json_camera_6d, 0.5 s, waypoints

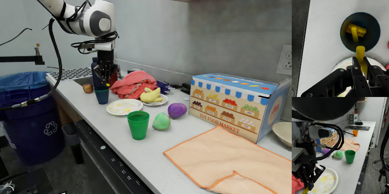R -197 -72 798, -10 88 46, 63 -30 71, 12. Camera 351, -2 -93 -37
{"arm": {"position": [-0.197, -0.072, 0.798], "rotation": [-0.767, -0.362, 0.530, 0.634, -0.299, 0.713], "gripper": 0.012}}

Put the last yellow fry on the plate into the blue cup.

{"arm": {"position": [-0.221, -0.079, 0.821], "rotation": [-0.851, -0.367, 0.375, 0.496, -0.325, 0.805], "gripper": 0.000}}
